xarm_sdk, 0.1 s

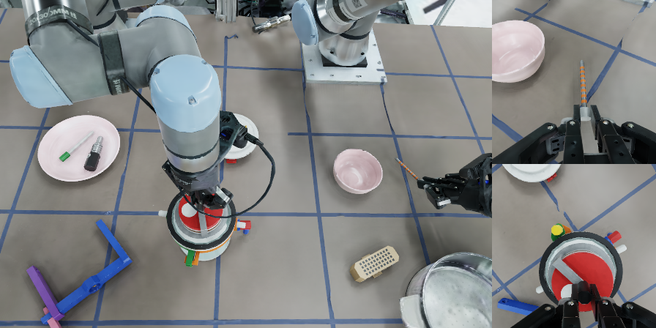R 605 -37 194, 0 -1 -100, 56 83 0, 17. L 487 496 53, -59 -38 -72, -54 84 0, 16. Camera 876 14 801, -50 5 -86, 1 100 5
right.set_servo_cartesian([604.5, -36.9, 193.5, -179.7, 0.2, 145.6])
right.set_gripper_position(166)
left.set_servo_cartesian([487.3, 496.1, 53.4, 179.7, -44.2, -146.9])
left.set_gripper_position(151)

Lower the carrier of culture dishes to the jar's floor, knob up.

right.set_servo_cartesian([604.6, -36.9, 179.6, -179.5, -0.2, 145.6])
right.set_gripper_position(0)
left.set_servo_cartesian([487.3, 496.0, 53.3, 179.7, -44.2, -147.0])
left.set_gripper_position(0)
